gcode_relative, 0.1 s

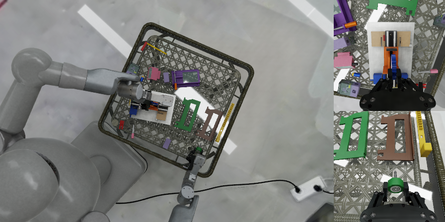R 483 -342 23, 74 32 -60, 39 -92 -1, 29. L 481 -13 175, 14 -21 -97, -83 -57 0, 8. Camera 414 -191 1491, 7 7 -99, 71 -70 0

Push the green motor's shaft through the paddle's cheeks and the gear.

T1 G91 G1 X-1.5 Y1.9 Z9.9 A0.0 B0.3 C0.1 S0.0
T2 G91 G1 X0.6 Y-0.3 Z-9.2 A0.0 B0.0 C0.0 S0.0
